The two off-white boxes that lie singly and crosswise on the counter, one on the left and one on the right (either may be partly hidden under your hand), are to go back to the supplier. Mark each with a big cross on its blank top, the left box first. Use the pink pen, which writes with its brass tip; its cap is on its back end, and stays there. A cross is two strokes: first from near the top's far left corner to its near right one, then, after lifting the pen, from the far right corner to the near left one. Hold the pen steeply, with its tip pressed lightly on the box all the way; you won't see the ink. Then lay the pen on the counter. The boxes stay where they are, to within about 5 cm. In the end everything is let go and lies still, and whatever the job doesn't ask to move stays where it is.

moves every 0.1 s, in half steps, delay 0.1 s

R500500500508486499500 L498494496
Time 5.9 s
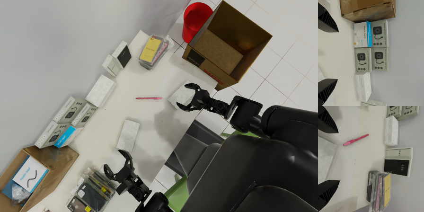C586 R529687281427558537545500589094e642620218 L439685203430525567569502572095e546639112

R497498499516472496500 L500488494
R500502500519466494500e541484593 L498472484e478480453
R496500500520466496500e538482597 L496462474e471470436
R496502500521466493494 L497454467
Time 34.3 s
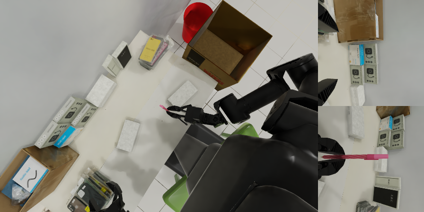C586 R516683260414546523529506595009e634616283 L431665172430525567569502572095e544620091

R520492522499510498492e513484499
R517492519499508498492
R512492512500506500492
R509492511501508497492
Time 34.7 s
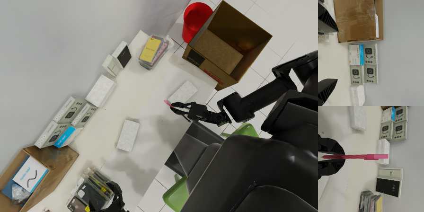C586 R521683264417548528535504594009e636613284 L431665172430525567569502572095e544620091

R506492510503510497492
R504490509501510497492
R505492507501510497492
R506492508500510496492
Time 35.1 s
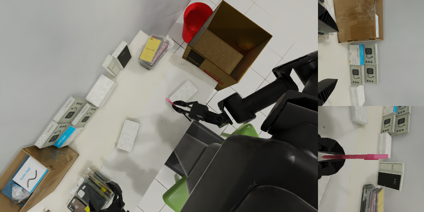C586 R523683266422551535541500591009e636613284 L431665172430525567569502572095e544620091

R502492504499506498492
R496492500
R496494500
R496494500
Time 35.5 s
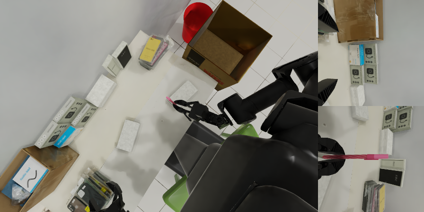C586 R524683267423552537543499590009e636613283 L431665172430525567569502572095e544620091

R496494500
R496494500
R497494499
R497496499
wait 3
R494500511511500506492
R488502522521502515492
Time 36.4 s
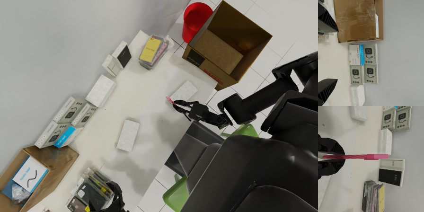C586 R522682268422548539543498590009e636615282 L431665172430525567569502572095e544620091

R487524531522504512492
R488538533519502509492
R487536531516502508492
R493524520509502505492
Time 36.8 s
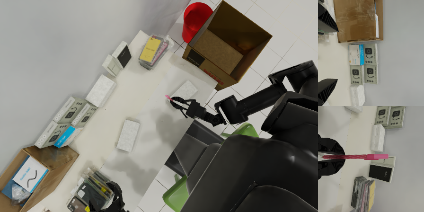C586 R519686274419535546546489588009e635621276 L431665172430525567569502572095e544620091

R498522510511502506492
R500522504516502508492
R503528501516502506492
R501518502508500503492
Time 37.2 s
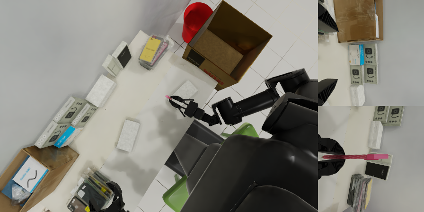C586 R519690275417526550547484587009e633626272 L431665172430525567569502572095e544620091

R501514502
R501514502
R500516500
R500512500
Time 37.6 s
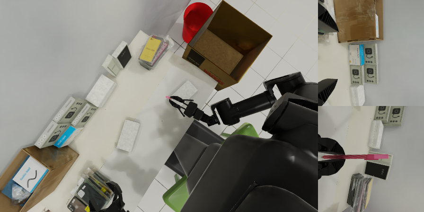C586 R519693275417525550547483586009e632628270 L431665172430525567569502572095e544620091

R500510500
R500512500
R502510499
R502504499e502504490
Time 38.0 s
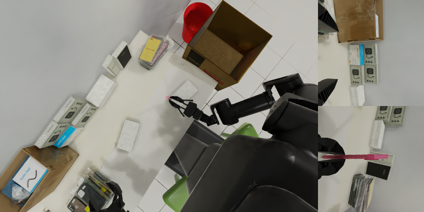C586 R519694275417525550547483586009e632629269 L431665172430525567569502572095e544620091

R502504499
R503504501
R502504499
R502504499
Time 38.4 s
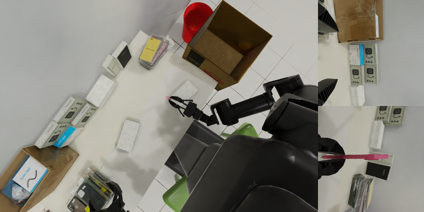C586 R519694275417525550547483586009e632629268 L431665172430525567569502572095e544620091

R502504499
R502504499
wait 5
R502504499
R502506499
R502506499
R502506499
R502506499
R502506499
R502506499
R502506499
R502506499
R502506499
R502506499
R502506499
R502506499
R502506499
R502506499
R507504501500502500492
R512502504
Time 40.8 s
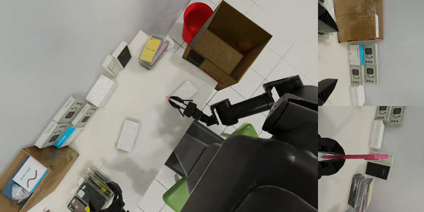C586 R519694275417524551548483586009e632629268 L431665172430525567569502572095e544620091

R525504507502504499492
R532504510
R538504512502504499492
R540504513502506499492
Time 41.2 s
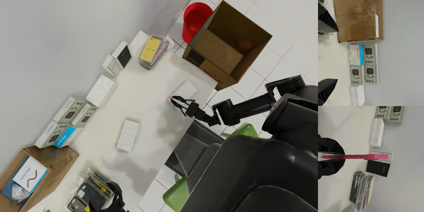C586 R524694277418523553550483585009e633628268 L431665172430525567569502572095e544620091

R540504512502506499492
R538504512502506499492
R538504514
R540504513502506499492
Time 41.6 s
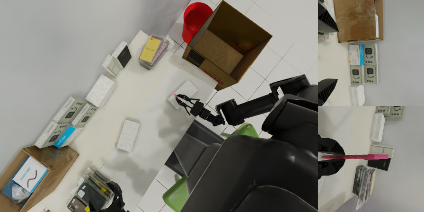C586 R530694278420522556553482583009e635626268 L431665172430525567569502572095e544620091

R541504515502506499492
R540504512502506499492
R540504513502506499492
R540504512502506499492
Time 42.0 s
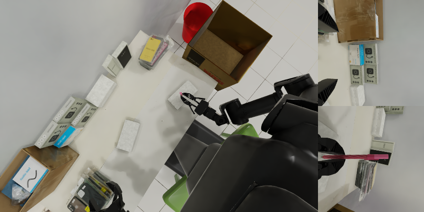C586 R537694281422521559557482580009e637624268 L431665172430525567569502572095e544620091

R538504514
R540506513501506497492
R540506513502508499492e512490488
R540504512500506500492e514492488
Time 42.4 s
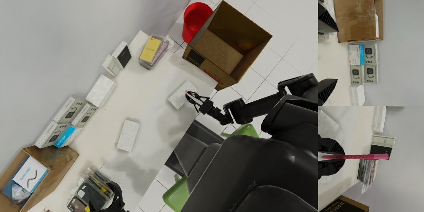C586 R544694283424520562560481578009e639622267 L431665172430525567569502572095e544620091

R540506513499506498492
R540506513501506497492
R541504515502506499492
R543504515502506499492
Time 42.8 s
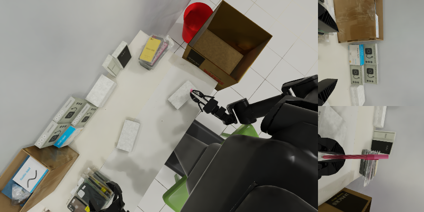C586 R551694285427519565562481576009e641621266 L431665172430525567569502572095e544620091

R535506511
R527506508501504497492
R516494508
R509482507
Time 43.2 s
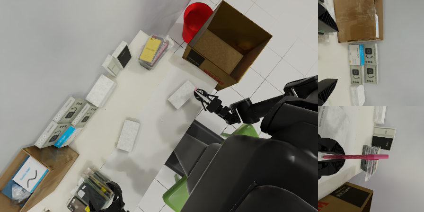C586 R556694287428519567564480574009e642619266 L431665172430525567569502572095e544620091

R495474519493502509492
R482468534483502522492
R474474548482500525492
R471482549482500525492
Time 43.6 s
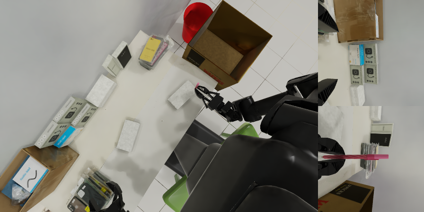C586 R554691292427519566566493575009e642618269 L431665172430525567569502572095e544620091

R480488530492500516492
R483494527492500516492
R482498529486502519492
R484496528491502515492
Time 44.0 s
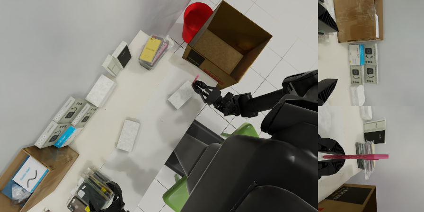C586 R551691299426517565567508574009e639620270 L431665172430525567569502572095e544620091

R489498520490500517492
R492502518488502518492
R495504515489502515492
R495504509494500511492
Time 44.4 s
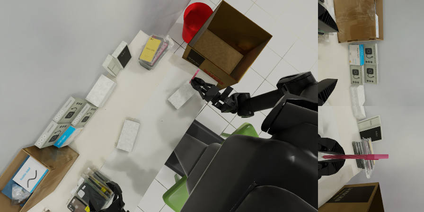C586 R550692302425515564566520572009e637624269 L431665172430525567569502572095e544620091

R495506504e496514484
R494504502e498512484
R498504505
R500506504
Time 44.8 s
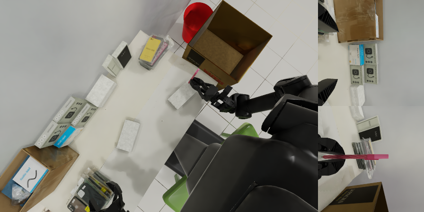C586 R550694302424513564565522573009e636626267 L431665172430525567569502572095e544620091

R500506504
R501506502
R501506502
R501506502
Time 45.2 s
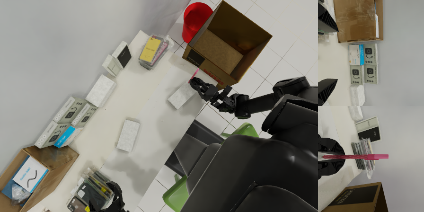C586 R550694303424512564565523573009e635627266 L431665172430525567569502572095e544620091

R501506502
R501504502
R501504502
R501504502
R501504502
R501504502
R501504502
R501504502
R501504502
R500504496
R499504492
R493504479500498500492
R489504468500494500492
R486504462500494500492
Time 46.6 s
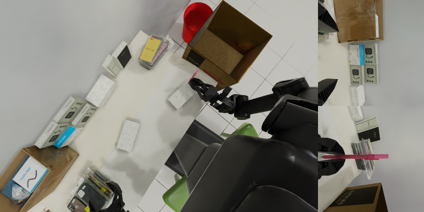C586 R548694300423512563564522573009e635628265 L431665172430525567569502572095e544620091

R486504462500494500492
R487504460498494501492
R487504460498494501492
R487504460500494500492
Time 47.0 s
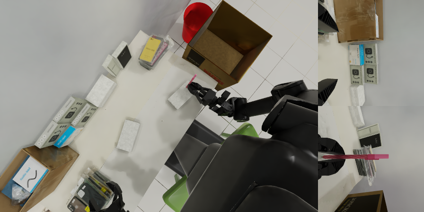C586 R546694294421511560561522576009e635629263 L431665172430525567569502572095e544620091

R486504460500494500492
R486504462501494502492
R488504462499494503492
R486504462498494501492
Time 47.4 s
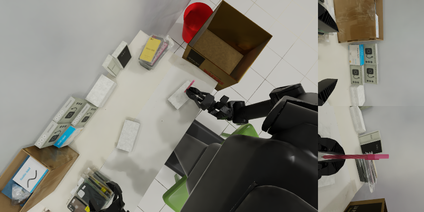C586 R543694287419509558558523578009e634631260 L431665172430525567569502572095e544620091

R486504460500494500492
R485504459500494500492e501508476
R487504460500494500492
R489504463500494500492
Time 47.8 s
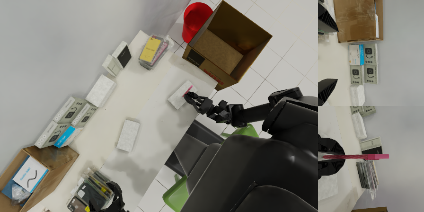C586 R540694280417508555555523580009e634632256 L431665172430525567569502572095e544620091

R487504464500494500492
R486504462501494502492
R486504460501494502492
R486504460500494500492
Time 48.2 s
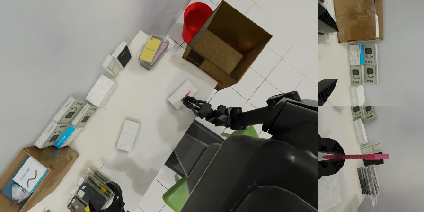C586 R538694273415507552552523582009e633633253 L431665172430525567569502572095e544620091

R486504462500494500492
R489504468500494500492
R492504475
R496490484
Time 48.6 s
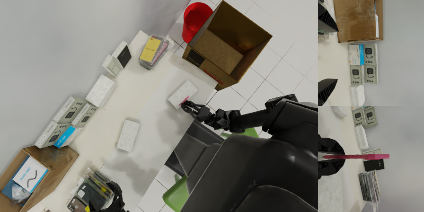C586 R536695268413506549549523584009e633633252 L431665172430525567569502572095e544620091

R498478490
R494470496494494485492
R484466502491492473492
R476462499492492480492e536444554
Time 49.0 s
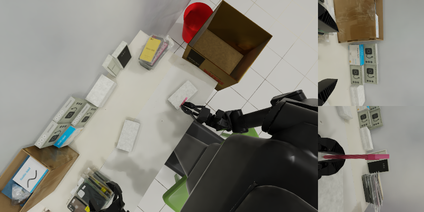C586 R535693267413520546549519585009e637628256 L431665172430525567569502572095e544620091

R473468498494496490492e519468529
R479478502495498493492
R480480504498498494492
R482482503498498494492
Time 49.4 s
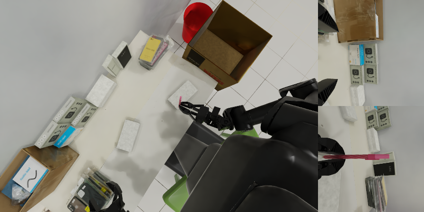C586 R531690266414530542548518586009e641622264 L431665172430525567569502572095e544620091

R482482503498498494492
R483482505498498494492
R484484504
R489486505
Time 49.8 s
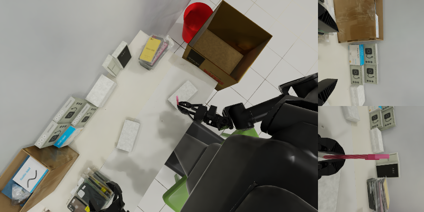C586 R529689266416535540548516586009e641620267 L431665172430525567569502572095e544620091

R493488505
R495488504
R495490504
R495494504
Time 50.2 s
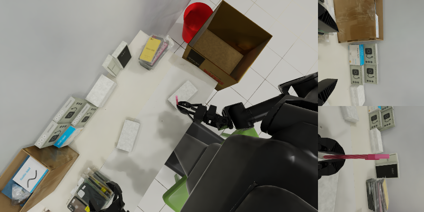C586 R529689266415534541548517586009e641620268 L431665172430525567569502572095e544620091

R497496503
hold
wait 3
R489496500496498484492
R478494500489494470492
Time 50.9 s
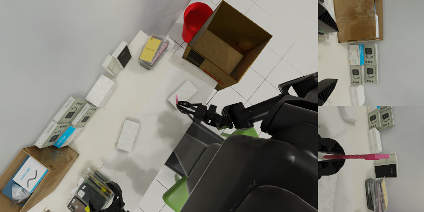C586 R528690267417540540549515586009e640619270 L431665172430525567569502572095e544620091

R455482501489492470492
R445486503489490470492
R439492504490490472492
R437496509492492471492
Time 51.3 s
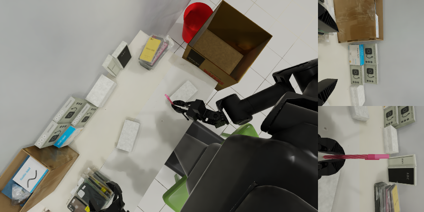C586 R520690267428562531547511588009e634618279 L431665172430525567569502572095e544620091

R438504508492492471492
R436504512493492473492
R440514512492492471492
R443520515492492471492
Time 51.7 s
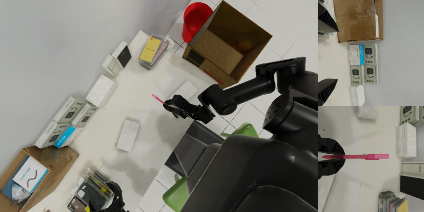C586 R510693267444580521544507590009e620627283 L431665172430525567569502572095e544620091

R450530515491492469492
R453536513491494469492e393548497
R459540511491494469492e394538495
R467542509491494469492
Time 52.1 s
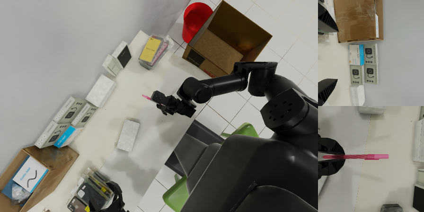C586 R502701268464592512540504592009e601636284 L431665172430525567569502572095e544620091

R480528508496496480492
R486524504494496481492
R493528499492494475492
R489524505496494480492
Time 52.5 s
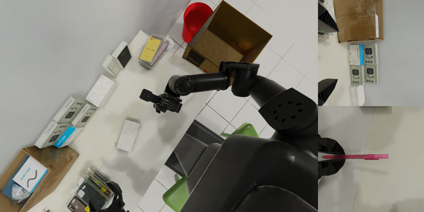C586 R499707269480598506537502593009e586638284 L431665172430525567569502572095e544620091

R494520502495494478492
R497518499493494477492
R494516502493496479492e440476518
R499512503494494474492e428466524
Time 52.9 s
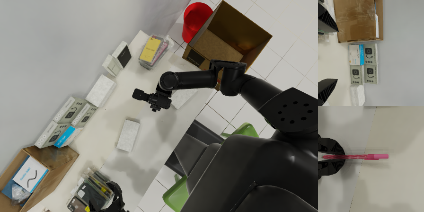C586 R498710269494600500534502594009e573636286 L431665172430525567569502572095e544620091

R500510504493492468492
R498512505496494480492
R498516505500498494492
R503514501e492482518
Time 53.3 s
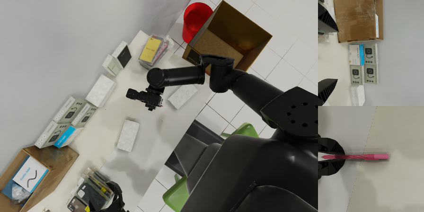C586 R498712270508600497531500595009e563631288 L431665172430525567569502572095e544620091

R501506497e494482518
R505504502
R504504500
R504504500
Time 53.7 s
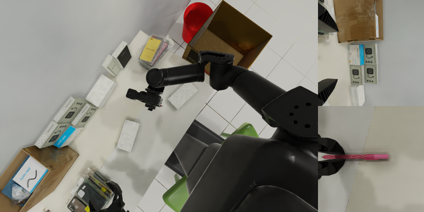C586 R498713269508600497530500595009e562629290 L431665172430525567569502572095e544620091

R504504500
R504504500
R504504500
R504502500
R504502500
R504502500
R504502500
R504502500
R504502500
R502502499
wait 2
R502500499500500500520
R502498499500500500520
R500484500500500500531
R496468500500500500521e497476525
R494444502501500502532e503462538
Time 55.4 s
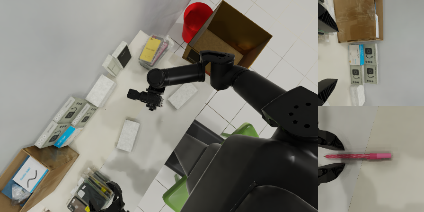C586 R500711269510599497531500595038e563628292 L431665172430525567569502572095e544620091

R496426510502500504524
R498416512500500504535
R502412514499498503525
R500424515501498502531e505446543
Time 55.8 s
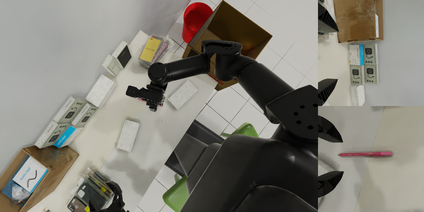C586 R502696271510599497531500595074e566621298 L431665172430525567569502572095e544620091

R497442514502500504520e502444540
R498466510502498504513
R496486500499498503505
R494494496
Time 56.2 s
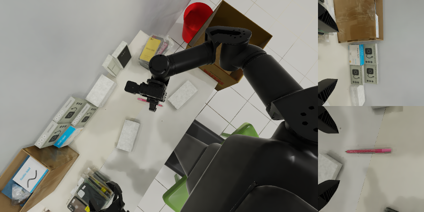C586 R502689273509600497530500595095e567615303 L431665172430525567569502572095e544620091

R495494498
R493492499
R493492499
R495494498
R497498497
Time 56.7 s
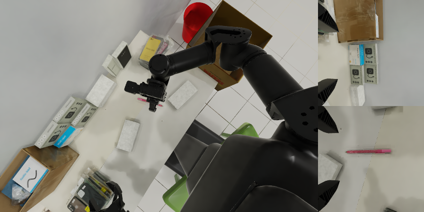C586 R502689273509600497530500595095e566615304 L431665172430525567569502572095e544620091

hold
hold
hold
hold
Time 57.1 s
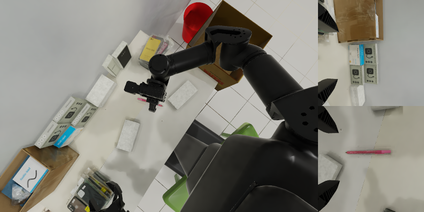C586 R502689273509600497530500595095e566615304 L431665172430525567569502572095e544620091

hold
hold
hold
hold
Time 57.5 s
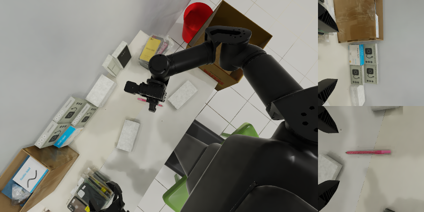C586 R502689273509600497530500595095e566615304 L431665172430525567569502572095e544620091

hold
hold
hold
hold
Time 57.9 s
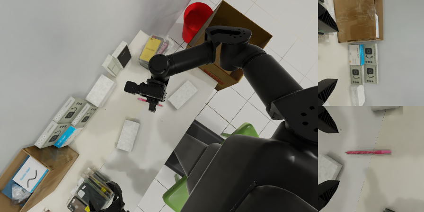C586 R502689273509600497530500595095e566615304 L431665172430525567569502572095e544620091

done
